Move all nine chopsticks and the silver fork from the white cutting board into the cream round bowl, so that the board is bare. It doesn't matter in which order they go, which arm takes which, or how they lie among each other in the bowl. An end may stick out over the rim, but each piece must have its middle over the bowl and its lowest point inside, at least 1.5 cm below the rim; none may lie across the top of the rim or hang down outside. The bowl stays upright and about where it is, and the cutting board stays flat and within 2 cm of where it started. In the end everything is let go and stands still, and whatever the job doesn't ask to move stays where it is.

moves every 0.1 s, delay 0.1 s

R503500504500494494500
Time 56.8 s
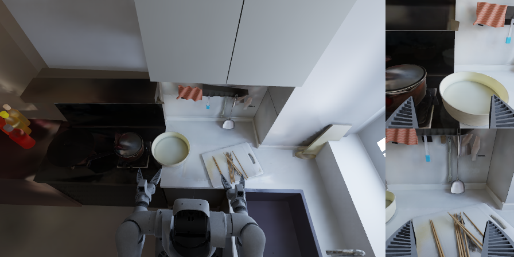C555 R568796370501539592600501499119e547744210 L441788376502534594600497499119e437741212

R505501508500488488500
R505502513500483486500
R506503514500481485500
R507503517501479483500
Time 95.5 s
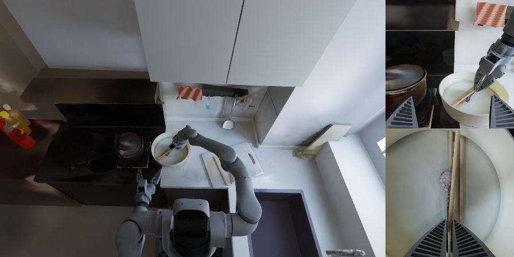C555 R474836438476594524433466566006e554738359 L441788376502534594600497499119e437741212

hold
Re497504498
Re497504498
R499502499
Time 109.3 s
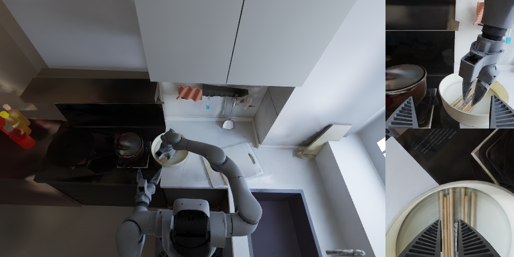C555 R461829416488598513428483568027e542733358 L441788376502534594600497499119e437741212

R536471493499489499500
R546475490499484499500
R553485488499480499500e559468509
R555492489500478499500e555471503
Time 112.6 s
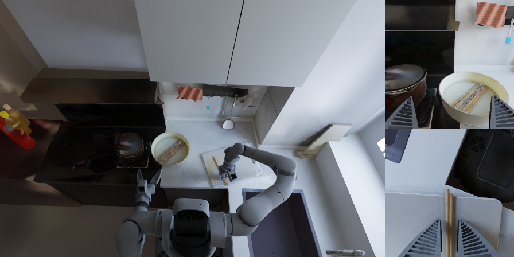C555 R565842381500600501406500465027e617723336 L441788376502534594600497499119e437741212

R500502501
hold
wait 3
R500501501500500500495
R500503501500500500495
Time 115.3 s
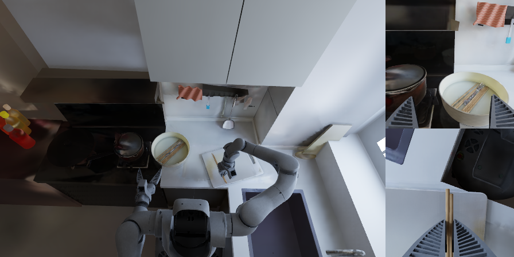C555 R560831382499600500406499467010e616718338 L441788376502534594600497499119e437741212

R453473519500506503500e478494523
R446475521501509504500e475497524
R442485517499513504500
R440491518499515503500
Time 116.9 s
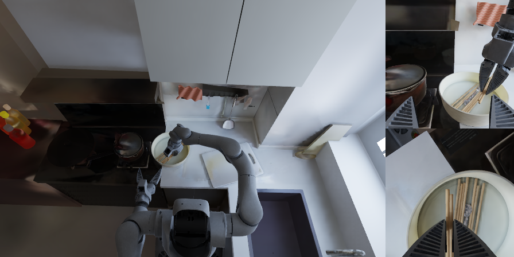C555 R469819417488598513424483563010e554724362 L441788376502534594600497499119e437741212

R474530498498508501500
R486532494498503501500
R496529495
R498524496
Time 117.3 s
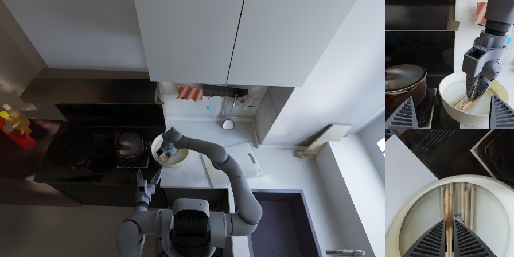C555 R463830417489599513429483569010e542732359 L441788376502534594600497499119e437741212

R499518498
R499514498
R498508498
R498503498
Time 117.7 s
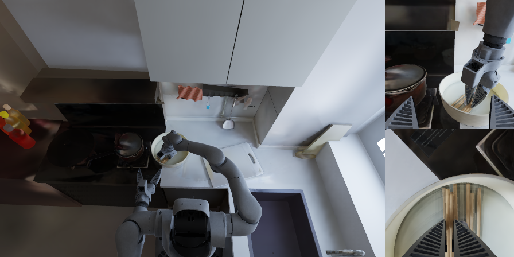C555 R463836417489599512430483569010e540736357 L441788376502534594600497499119e437741212

hold
hold
hold
R500500499500500500522
R500500500500500500521
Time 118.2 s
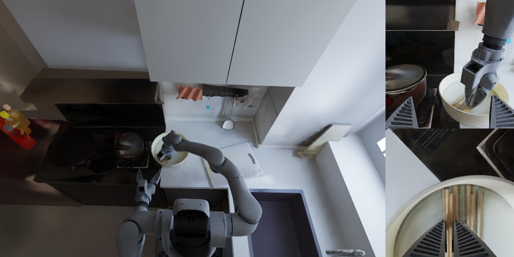C555 R462837416488599512429483569014e539736356 L441788376502534594600497499119e437741212

R500500500500500500513
hold
hold
hold
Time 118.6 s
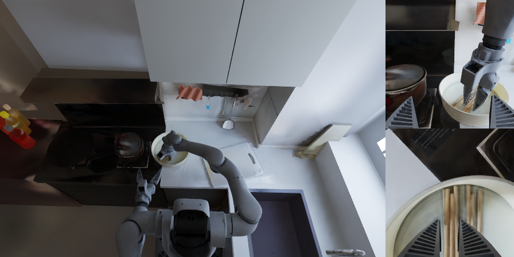C555 R462837416488599512429483569030e540736357 L441788376502534594600497499119e437741212

hold
R500493500
R500486500
R501478501
R500474502
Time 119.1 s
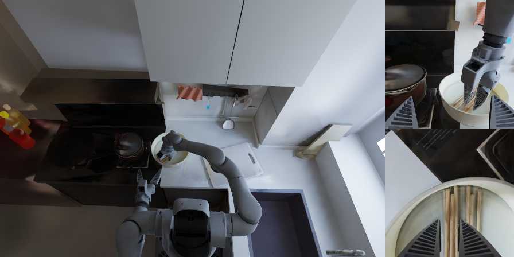C555 R462834416489599512429483568030e541734357 L441788376502534594600497499119e437741212

R503469500
R506464498
R513467497
R518472495
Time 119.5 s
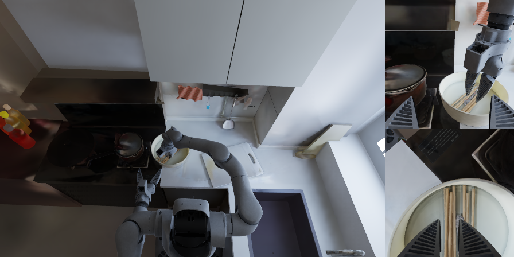C555 R464823415489599512429483568030e546728361 L441788376502534594600497499119e437741212

R519481494e526475509
R518486495e523477507
R511490500
R504494502
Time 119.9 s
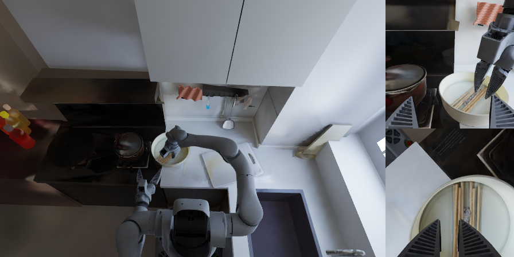C555 R470817412489599512429483568030e554720363 L441788376502534594600497499119e437741212

R501498501
R500498500
R500498500
R500498500
hold
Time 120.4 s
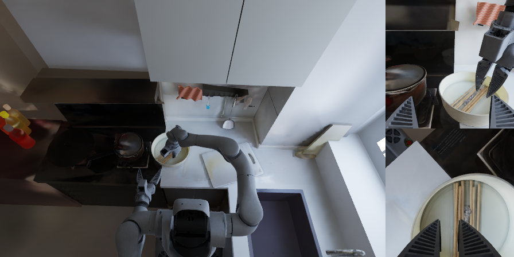C555 R471817412489599512429483568030e555719364 L441788376502534594600497499119e437741212

hold
hold
hold
hold
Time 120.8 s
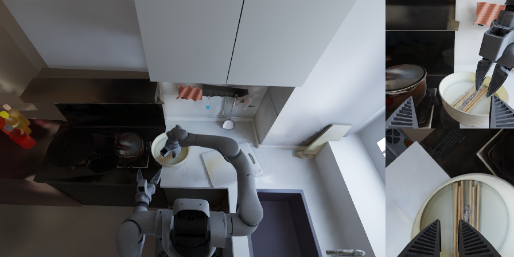C555 R471816412489599512429483569030e555719364 L441788376502534594600497499119e437741212

hold
hold
hold
hold
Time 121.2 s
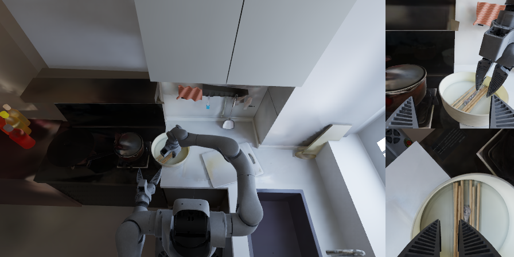C555 R471816412489599512429483569030e555719364 L441788376502534594600497499119e437741212

hold
hold
hold
hold
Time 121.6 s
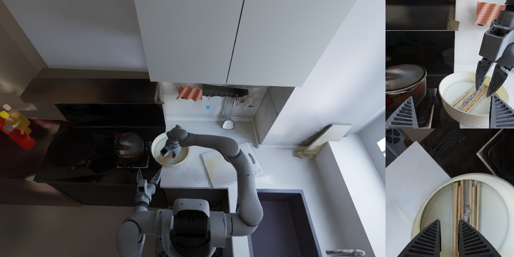C555 R471816412489599512429483569030e555719364 L441788376502534594600497499119e437741212

done
